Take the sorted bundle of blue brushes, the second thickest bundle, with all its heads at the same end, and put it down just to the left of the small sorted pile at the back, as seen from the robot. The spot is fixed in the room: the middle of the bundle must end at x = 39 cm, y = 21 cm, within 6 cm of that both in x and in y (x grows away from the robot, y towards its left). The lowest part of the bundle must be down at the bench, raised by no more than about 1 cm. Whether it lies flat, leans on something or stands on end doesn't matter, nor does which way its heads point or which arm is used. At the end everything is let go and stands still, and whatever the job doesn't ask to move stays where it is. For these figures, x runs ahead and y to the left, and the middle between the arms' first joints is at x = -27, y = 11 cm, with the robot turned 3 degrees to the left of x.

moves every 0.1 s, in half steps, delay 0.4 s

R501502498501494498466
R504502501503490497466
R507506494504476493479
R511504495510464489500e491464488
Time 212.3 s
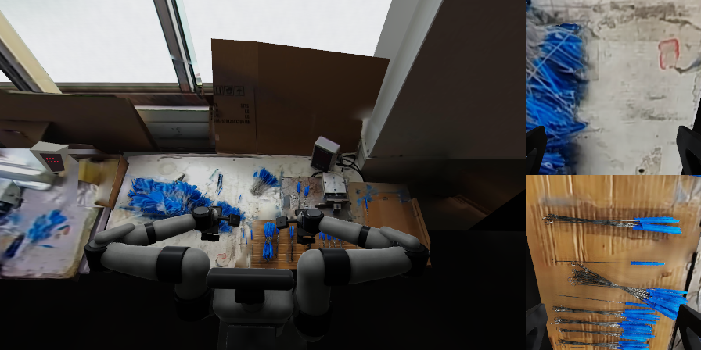C557 R538781362498600500499500600089e595694310 L450781365498600501499501400089e395693312

R516508490509456486500e490458484
R519502504515452484500
R515502505517450486500
R517508492513450485500
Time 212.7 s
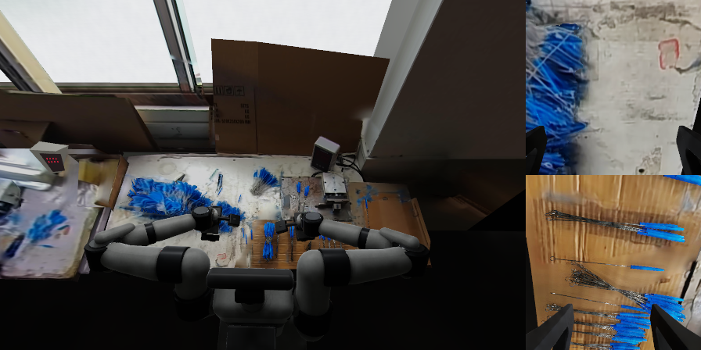C557 R538783358501600501482499598054e595692308 L450781365498600501499501400089e395693312

R520512491510452483500
R519508495513452485500e490470486
R517508494513450485500e489470488
R516506500515448484500
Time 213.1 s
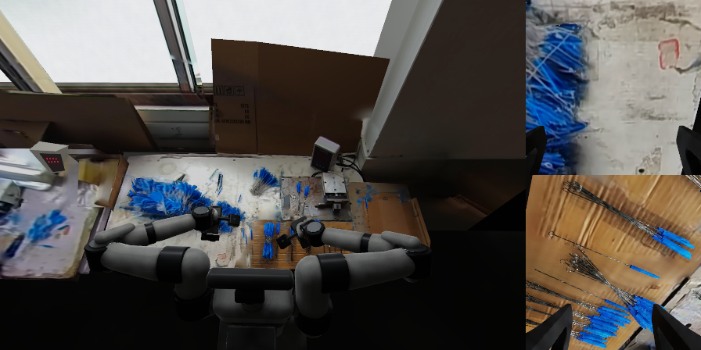C557 R539785357508599511451494587054e594687305 L450781365498600501499501400089e395693312

R507502504516452488500
R510506498511458487500
R509506494508466490500
R506502501508472492500
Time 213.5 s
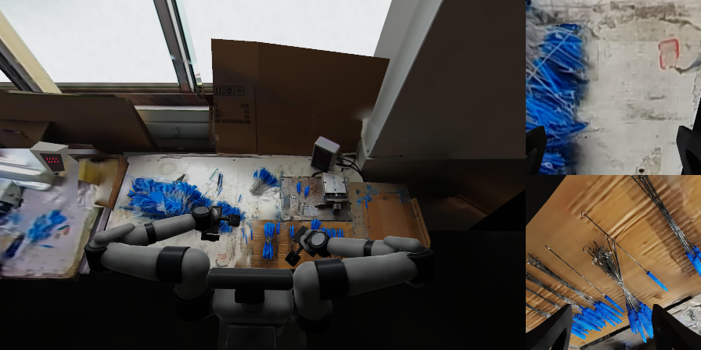C557 R544789353513597521424496564054e592682302 L450781365498600501499501400089e395693312

R505500503507480494500
R504502501503488497500
R501498504502494500500
hold
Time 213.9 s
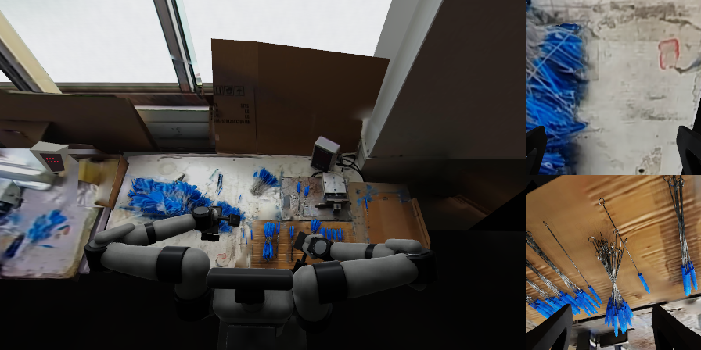C557 R545790353513594532408499540054e592680300 L450781365498600501499501400089e395693312

hold
hold
hold
hold
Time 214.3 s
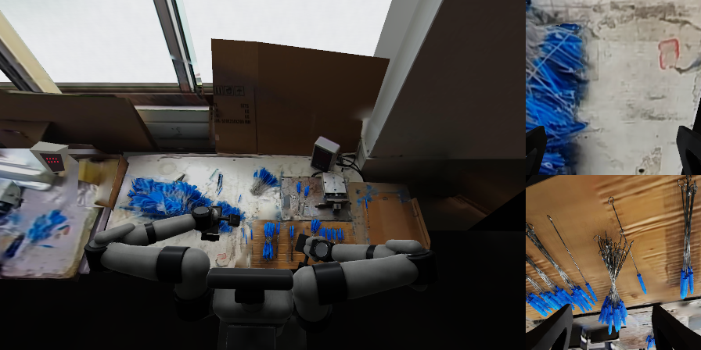C557 R546791352512593534406500534054e592680300 L450781365498600501499501400089e395693312

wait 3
R501512506504500499500
R503524512507500496500
R503548514515500494500
R500568510519500493500
R498570500509500496500e505572538
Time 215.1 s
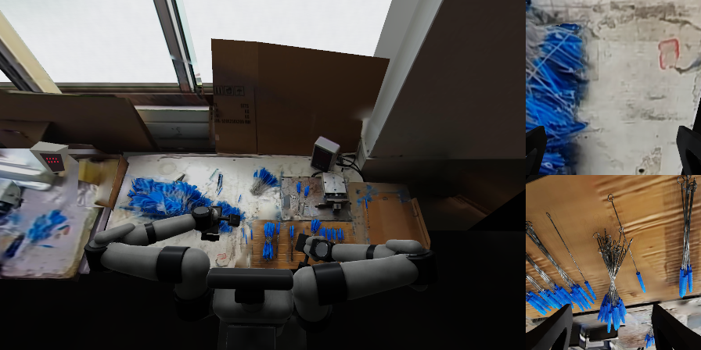C557 R546791353512593535406500533054e591680301 L450781365498600501499501400089e395693312

R495558495502500500500e507562521
R501538498
R504526501
R499512502500502500460
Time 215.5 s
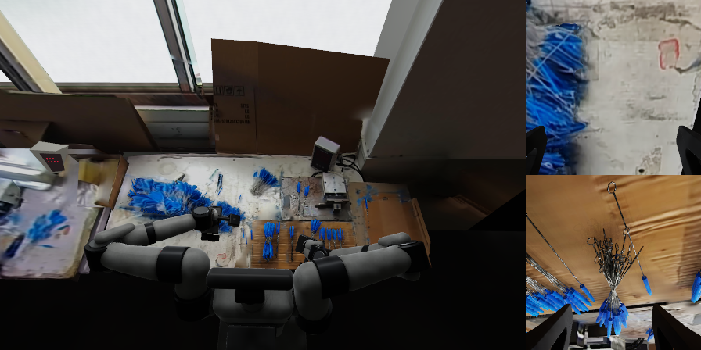C557 R547800357516587546405500532054e591687308 L450781365498600501499501400089e395693312

R495502505502500501460
R497500505502502501460
R499500504502502501470
R499500502500502500470
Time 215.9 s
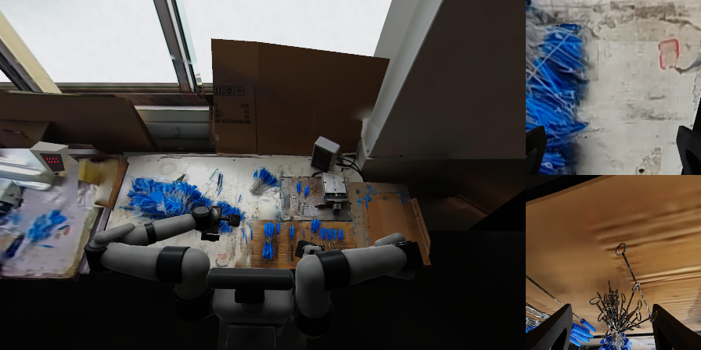C557 R548807356517587545405501532047e592695311 L450781365498600501499501400089e395693312

R497500503500502500470
R497500503
R497498505
R499498504
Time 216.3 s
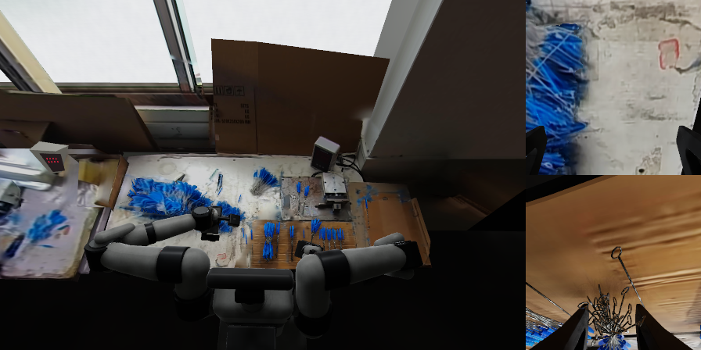C557 R547807356516587546405501532032e592695311 L450781365498600501499501400089e395693312

R499498504
R499498504
R499498504
R499498504
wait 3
R499484502
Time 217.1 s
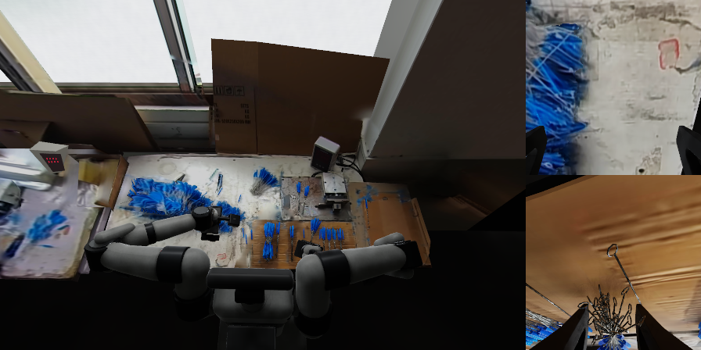C557 R547807356516587546405500532032e592695311 L450781365498600501499501400089e395693312

R499470502
R489432513
R487406522
R453416563505496503490
R430444593506492507490
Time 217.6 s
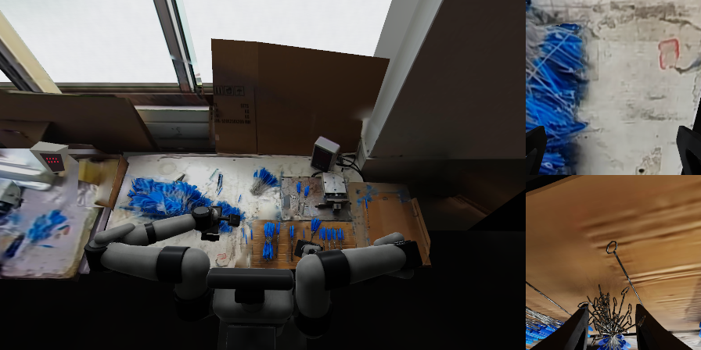C557 R547806357516587546405500533032e592694311 L450781365498600501499501400089e395693312

R408476598504488509490
R404498589500488508490
R402508587498488509490
R398508588498488511490
